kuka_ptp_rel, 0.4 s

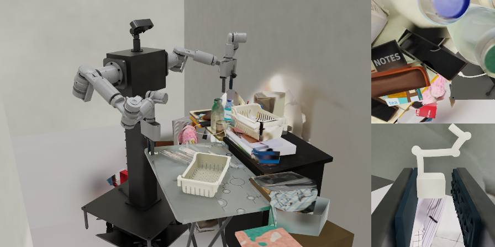R joints -28 86 7 -108 64 103 31, 214 -160 34, 0 -1 -100, 93 -37 0, 21. L joints -157 -53 131 -101 103 -126 127, 357 434 285, -1 -1 -100, 3 -100 1, 94. Camera 1381 -1537 856, -53 78 -34, 83 56 0

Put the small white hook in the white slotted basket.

R: PTP_REL {A1 4.23, A2 0.50, A3 -0.37, A4 -0.51, A5 4.30, A6 -0.70, A7 2.01}
R: GRIP(18.3)
